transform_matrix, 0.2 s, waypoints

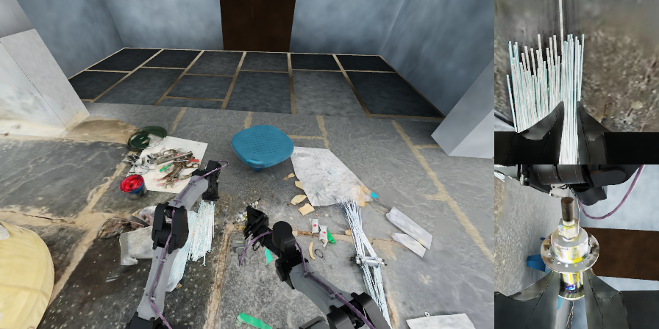R 355 -44 220, 65 75 -11, 9 7 99, 23. L 523 145 28, 33 8 -94, 10 -99 -5, 12. Camera -44 -53 876, 70 2 -71, 3 -100 0
right matrix: -0.757 0.087 0.648 0.355 0.654 0.072 0.753 -0.044 0.018 0.994 -0.111 0.220; gripper: 0.023
left matrix: 0.939 0.095 0.331 0.523 0.074 -0.994 0.077 0.145 0.336 -0.048 -0.941 0.028; gripper: 0.012

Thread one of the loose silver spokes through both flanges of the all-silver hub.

right matrix: -0.753 0.085 0.653 0.356 0.658 0.073 0.749 -0.043 0.016 0.994 -0.111 0.220; gripper: 0.000
left matrix: 0.940 0.095 0.328 0.523 0.073 -0.994 0.080 0.147 0.333 -0.051 -0.941 0.020; gripper: 0.013
